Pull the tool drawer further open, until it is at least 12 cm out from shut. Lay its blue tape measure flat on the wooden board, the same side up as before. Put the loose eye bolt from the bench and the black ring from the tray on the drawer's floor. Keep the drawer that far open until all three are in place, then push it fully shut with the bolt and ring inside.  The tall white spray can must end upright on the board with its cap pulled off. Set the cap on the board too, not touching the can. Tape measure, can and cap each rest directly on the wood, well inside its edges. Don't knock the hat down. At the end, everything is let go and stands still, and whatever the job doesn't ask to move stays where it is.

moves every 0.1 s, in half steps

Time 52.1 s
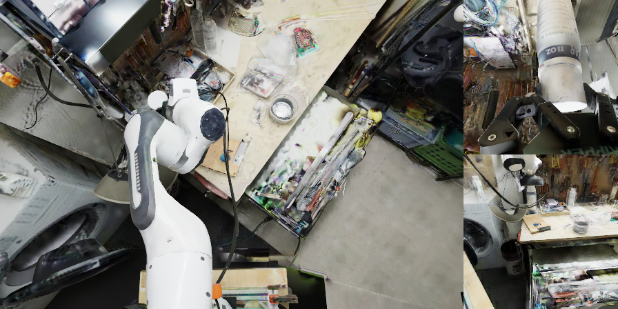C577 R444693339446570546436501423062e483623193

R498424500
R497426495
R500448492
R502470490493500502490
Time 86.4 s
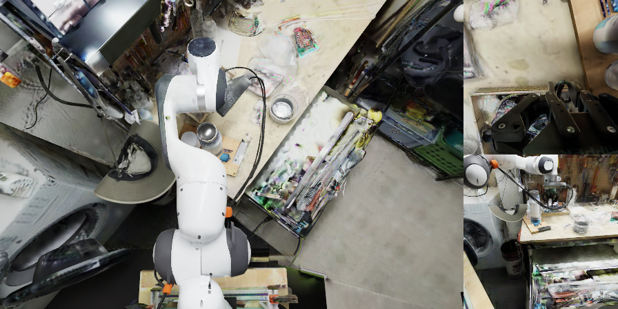C577 R489727348503600497438500422028e486657229

R669466467505524505490
R654472441505524505490
R634476413507522506490
R621478393509520504490
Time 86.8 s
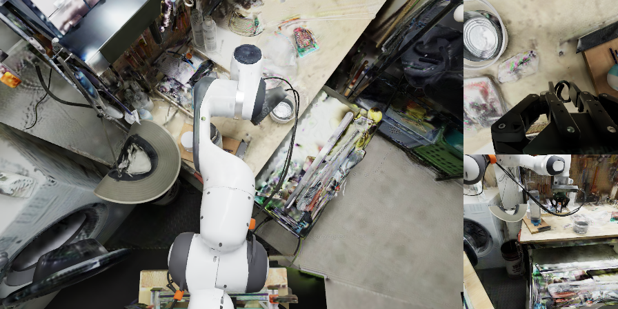C577 R516727339502600495429498430028e495650224

R610482377509520504490
R605486365510520502490
R603488363512522503490
R603490363514522503490
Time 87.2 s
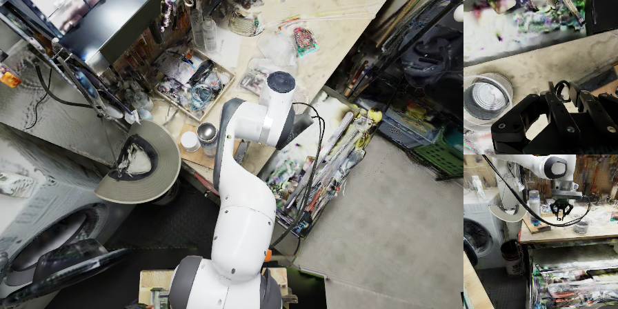C577 R532728322501600494423497437028e498638213

R602498366514522501490
R603504373514522501490
R588538392514520501490
R577568412514516501490
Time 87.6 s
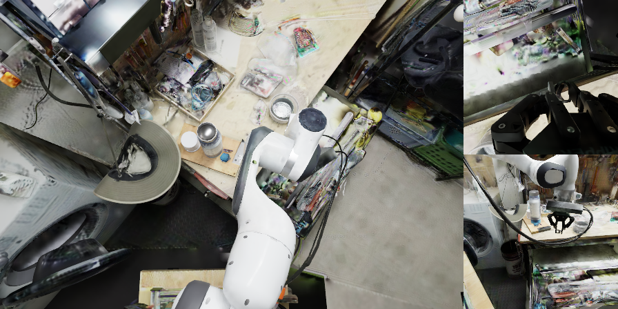C577 R551735298500600494416496447028e501629201

R550608448515510499490
R529634480515506499490
R514650510513504497490
R509660529513502497490
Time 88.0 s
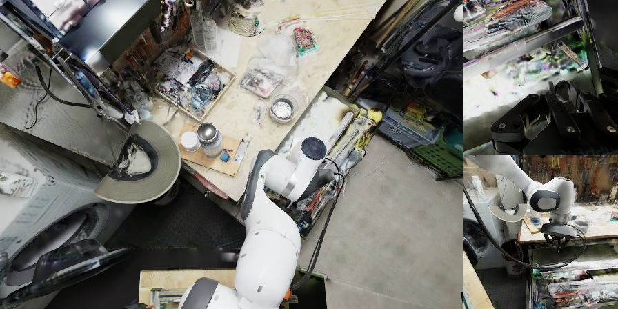C577 R555757288499600494414496449028e504631202

R511662538513502497490
R512664544513502499490
R515644547513502499490
R517626549513502497490
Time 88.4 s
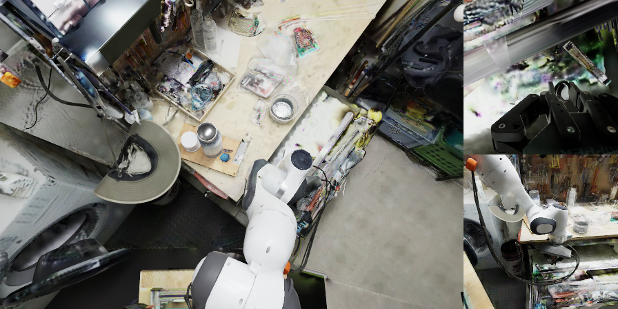C577 R553783286499600494414496449028e508641212

R520596554513502497490
R523574557513502497490e536564538
R523548559513502497490e533550526
R525530558515502497490
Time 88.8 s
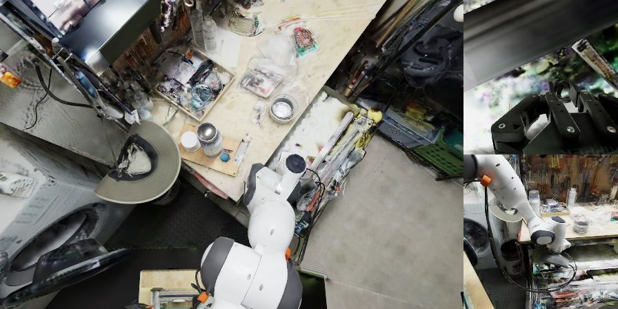C577 R553797286499600494414496449028e511649218

R528516554513502497490
R527510552513502497490
R527502552511502497490
R525500549511502497490
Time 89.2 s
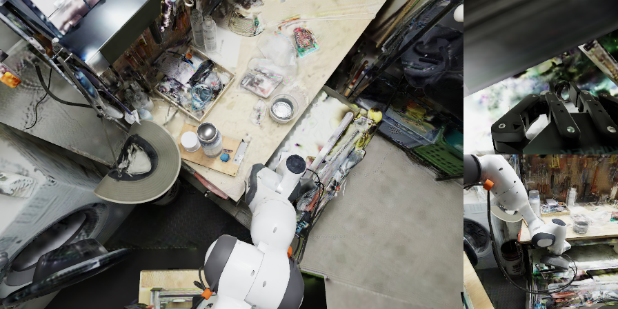C577 R553799287498600495414496449028e513651219

R524500547511502497490
R524500547511502497490
R522500544511502497490
R522500544511502497490
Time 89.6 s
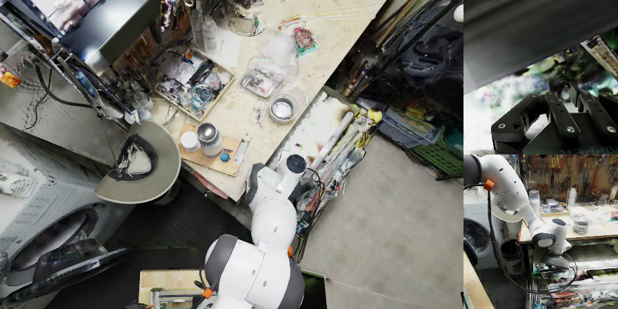C577 R554799288499600496414497449028e513651219

R522500538509502496490
R519500533509502496490
R500500500500500500490
hold
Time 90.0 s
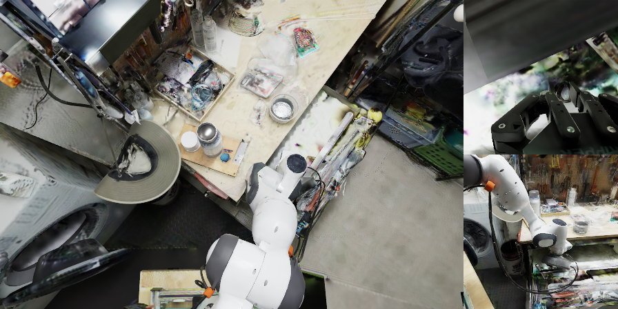C577 R554799290499600497414498449028e514652219

hold
hold
R499500498500500500514
R499498498500500500513
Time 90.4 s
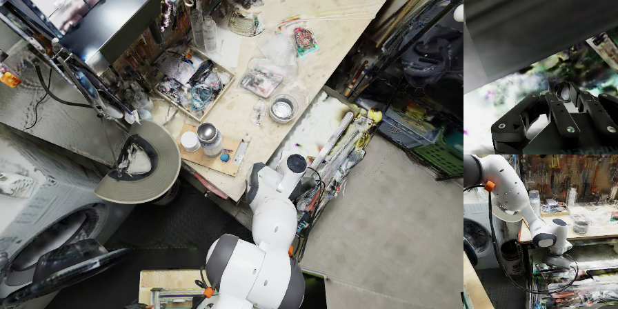C577 R554799290499600497414498449030e513652219

R499478498500500500513
R500456500500500500507
R502406500
R502356500502502499500
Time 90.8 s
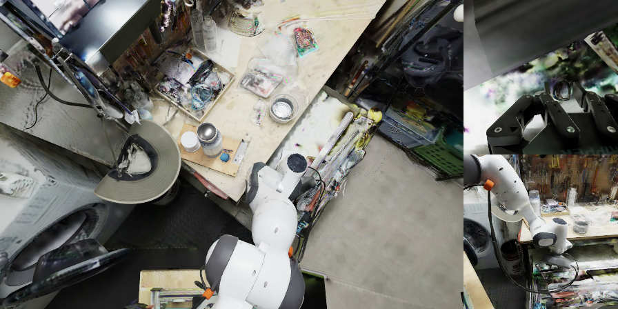C577 R555796290499600497414498449041e513650218

R500314498
R498290491502502499500
R504302474
R509324461502502499500
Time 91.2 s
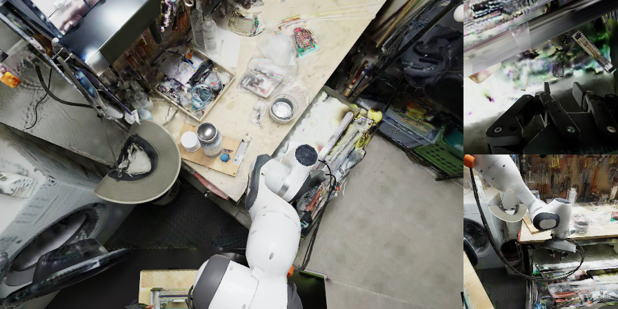C577 R556771292500600499414499449041e509638209

R541376432
R572420408
R601460389
R618482378
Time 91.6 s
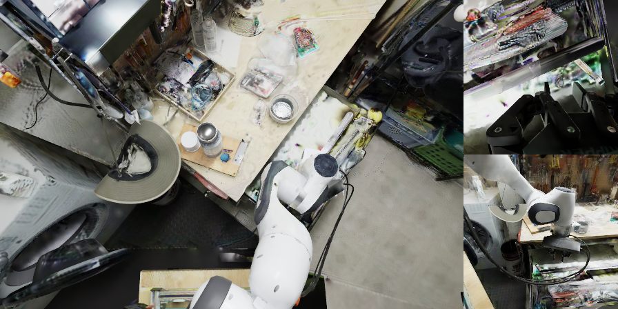C577 R568760280501600499414500450041e508631200

R621502381
R620512389
R614530402
R615548417
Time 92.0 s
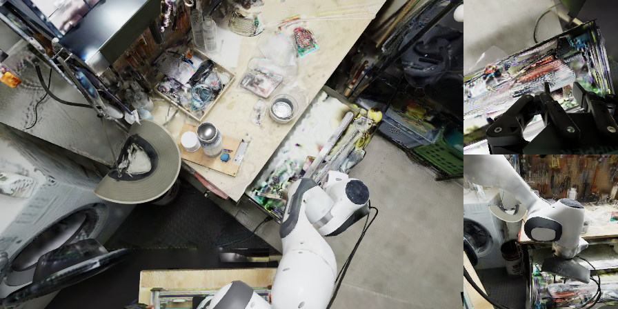C577 R587764261500600497414498449041e515632196

R614568427506500499500
R619582434506500499500
R606594452506500499500
R592600469507500498500
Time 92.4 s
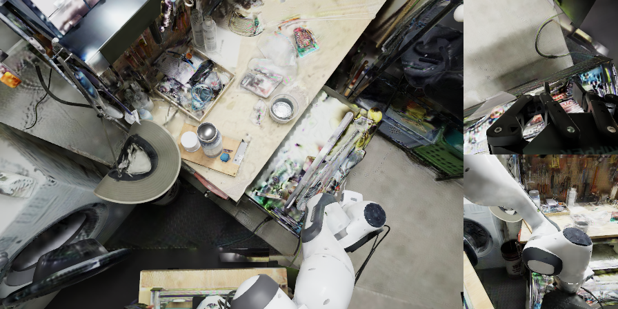C577 R602777246499600497414497450041e525638197

R563604495507500498500
R540604514507500498500
R522580528507500498500
R517558533507500498500
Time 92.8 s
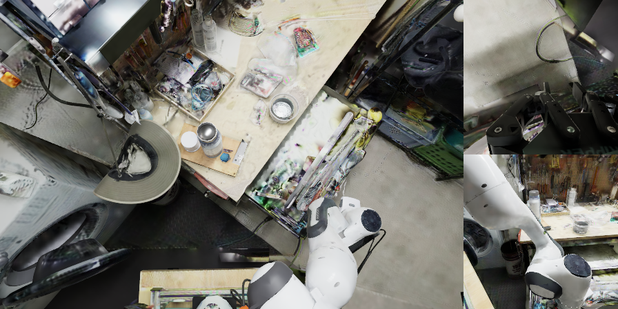C577 R606793243498600496414497449041e533648201

R517526531507502498500
R518502527509502496500
R519488523509502496500
R518482521507502496500
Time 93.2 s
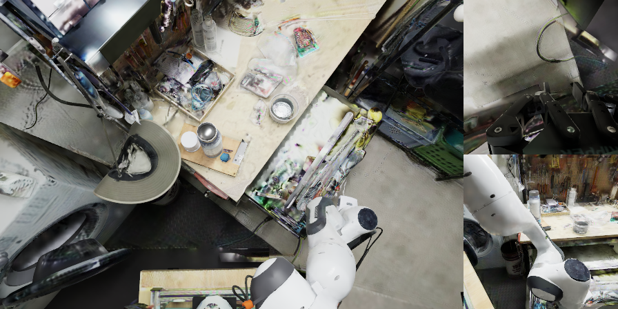C577 R606797245499600496414497449041e535651202

R516484520507502498500
R514484518507502498500e504496491
R511486515507500498500
R506490508
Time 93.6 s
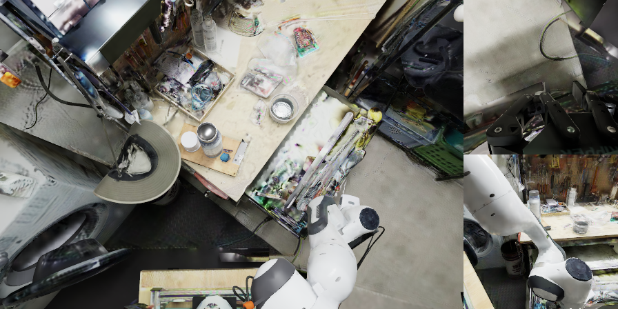C577 R608796247500600499414499450041e535651202

R502494500
R498494500
R496496499
R496496499
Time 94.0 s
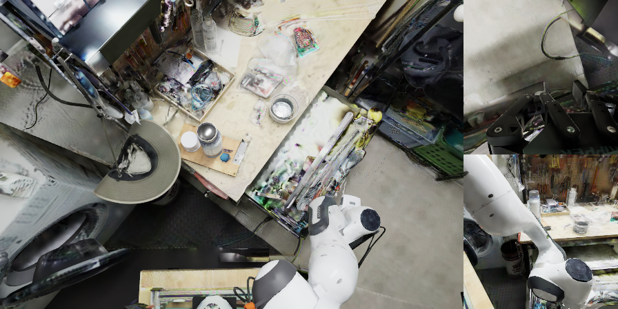C577 R609795247500600500414500450041e536651201

R496496499
R497498497
R497498495
R495500495
R495500495
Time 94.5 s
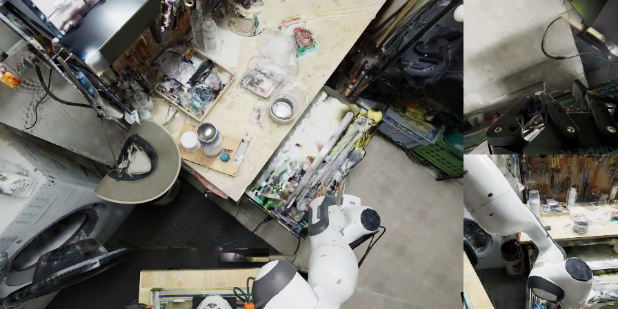C577 R609795248500600500414500450041e535651201

R497500495
hold
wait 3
R487500511
R474500522
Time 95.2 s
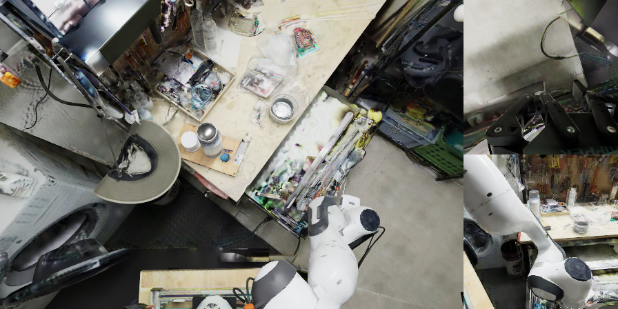C577 R607795247499600500414500449041e535650201

R451502540
R434502552
R417502564
R397502576
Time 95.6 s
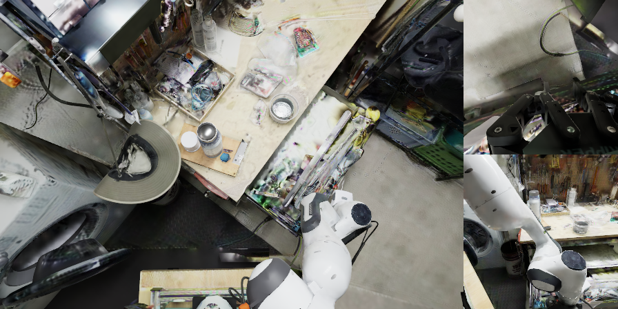C577 R601795253500600501415500448041e532649203

R380502588498506501500
R372504594498506501500
R370502596498506501500
R375502591
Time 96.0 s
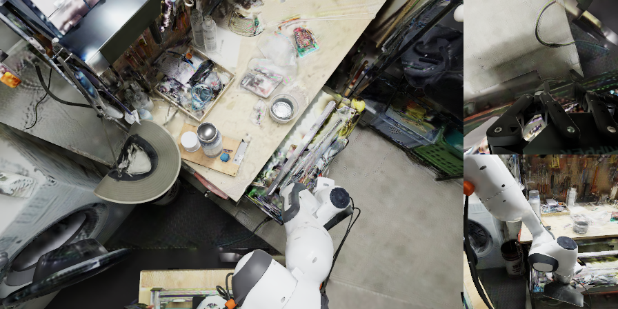C577 R584796266499600500415499448040e525648209

R381502584
R388502580500506498500
R400502572499506498500
R408502566499506498500
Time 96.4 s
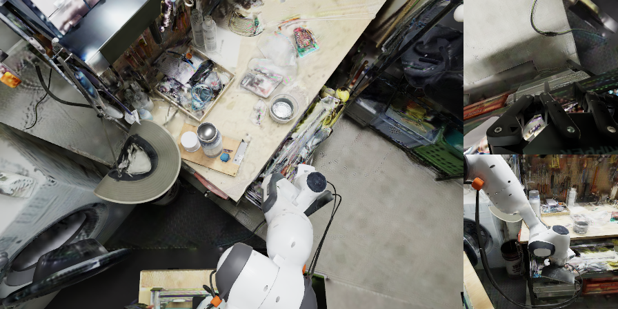C577 R567796278499600500415499447040e518648214

R423502553499506498500
R437500546499506498500
R454500536499506498500
R466502529499506498500
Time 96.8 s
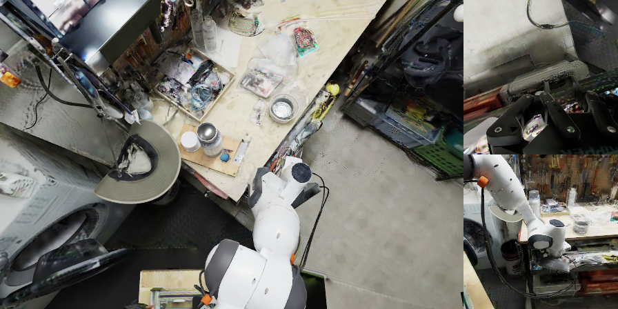C577 R556796285499600500415499448040e513648217

R475502525499506498500
R480502524
R485502521
R485502521
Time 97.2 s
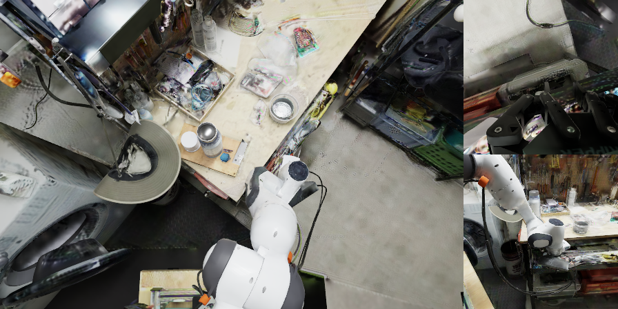C577 R555796285499600500415499448040e512648217

R485502521
R485502521
R485502521
R485502521
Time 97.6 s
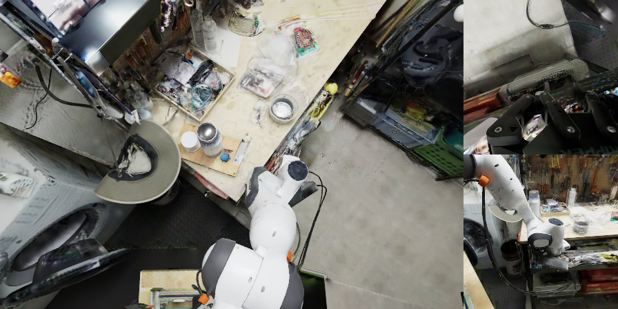C577 R555796285500600499414500449040e512647217

R485502521
R485502521
R485502521
R485502521
R485502521
R485502521
R485502521
R502498507
R522494495
R544462478
R565430462
R571390453
R563360445
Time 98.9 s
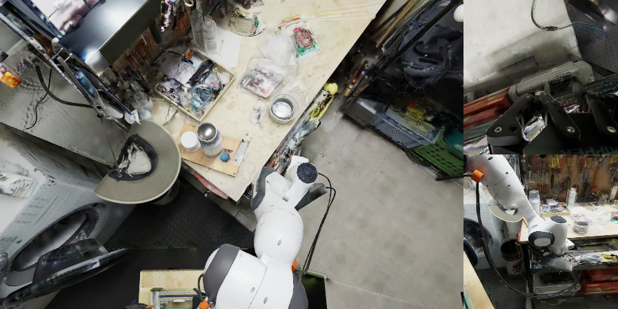C577 R563788283501600501413502450040e512643213

R543360449
R528370453495498503500
R514408460495498503500
R508440465495498503500
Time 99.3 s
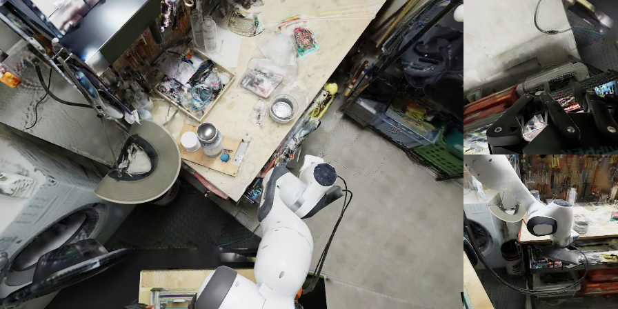C577 R569769280501600502413502451040e510634204

R503472470495496505500
R504492476495496505500
R505502481495498503500
R504502483
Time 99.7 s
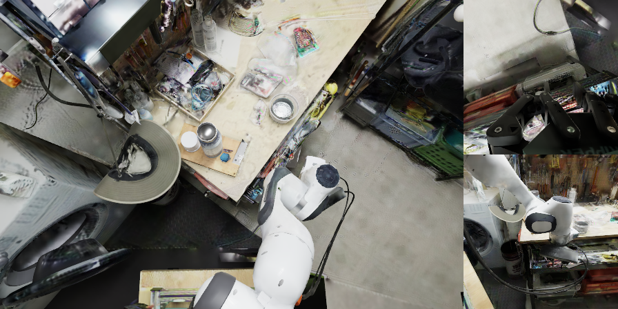C577 R569766278501600501413502450040e509632201

R504502484
R505500487
R505500489
R506498493
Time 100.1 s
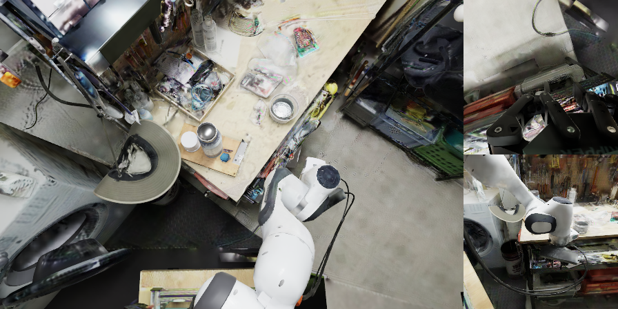C577 R569767277500600500413500450040e509632201

R505498497
hold
R501496502
R501498504
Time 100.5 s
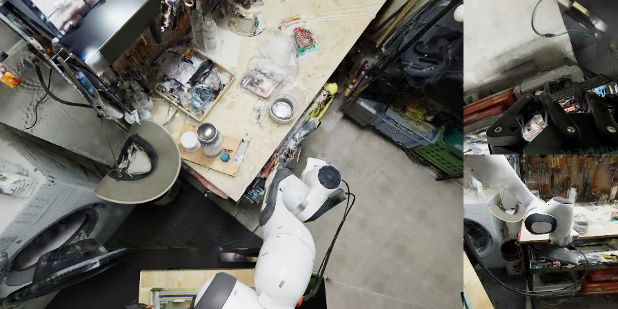C577 R569767276500600500413500450040e509632201

R501498504
hold
hold
hold
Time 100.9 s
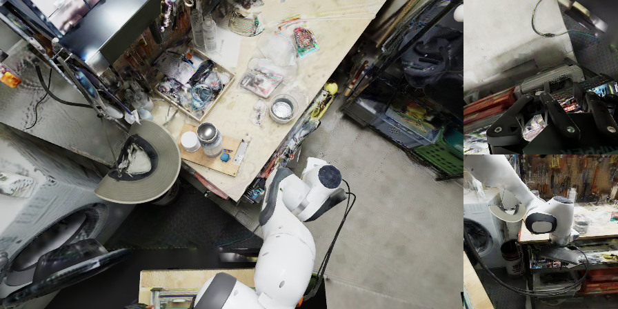C577 R569766276500600500413500450040e509632201

hold
hold
hold
hold
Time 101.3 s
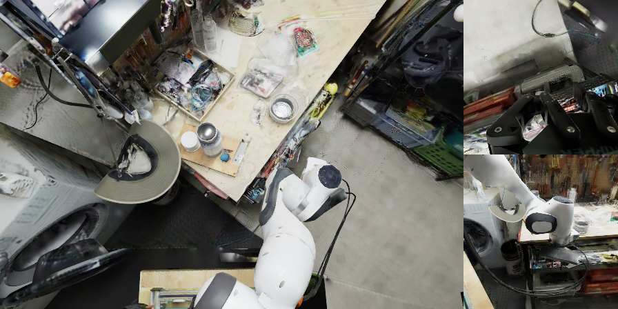C577 R569766276500600500413500450040e509632201

hold
hold
hold
hold
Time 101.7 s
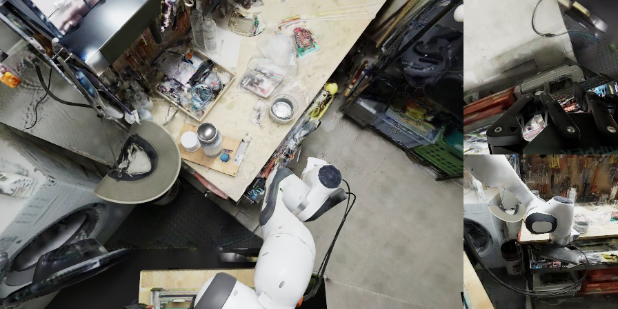C577 R569766276500600500413500450040e509632201

hold
hold
hold
hold
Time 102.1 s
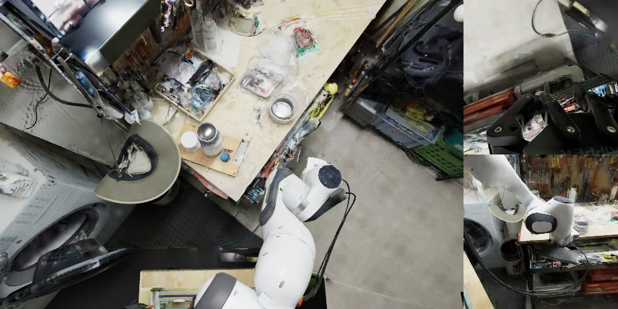C577 R569766276500600500413500450040e509632201

done
